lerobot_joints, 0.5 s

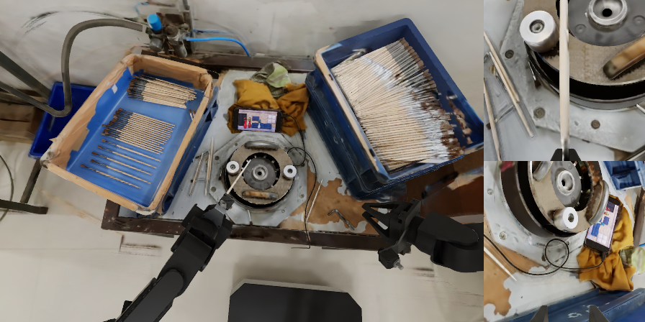R joints -84 32 70 -104 -42 43 43, 558 7 253, 40 66 -63, 63 30 71, 22. L joints 60 -78 -64 115 72 7 -51, 549 342 162, 64 -19 -75, -47 -86 -19, 3. Torso joints 100. Base. Camera 457 282 886, 29 2 -96, 9 -100 1
{"right_j1.pos": -84.3, "right_j2.pos": 32.4, "right_j3.pos": 70.1, "right_j4.pos": -104.0, "right_j5.pos": -42.3, "right_j6.pos": 43.1, "right_j7.pos": 42.9, "right_grip.pos": 22, "left_j1.pos": 60.3, "left_j2.pos": -77.6, "left_j3.pos": -64.0, "left_j4.pos": 115.0, "left_j5.pos": 72.2, "left_j6.pos": 7.0, "left_j7.pos": -50.6, "left_grip.pos": 3, "t1.pos": 100.0, "forward.pos": 0.0, "left.pos": 0.0, "turn_left.pos": 0.0}

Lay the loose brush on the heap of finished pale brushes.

{"right_j1.pos": -81.2, "right_j2.pos": 27.5, "right_j3.pos": 71.4, "right_j4.pos": -99.6, "right_j5.pos": -36.8, "right_j6.pos": 42.1, "right_j7.pos": 40.5, "right_grip.pos": 23, "left_j1.pos": 59.9, "left_j2.pos": -72.8, "left_j3.pos": -58.9, "left_j4.pos": 116.7, "left_j5.pos": 70.2, "left_j6.pos": -1.4, "left_j7.pos": -55.5, "left_grip.pos": 0, "t1.pos": 100.0, "forward.pos": 0.0, "left.pos": 0.0, "turn_left.pos": 0.1}
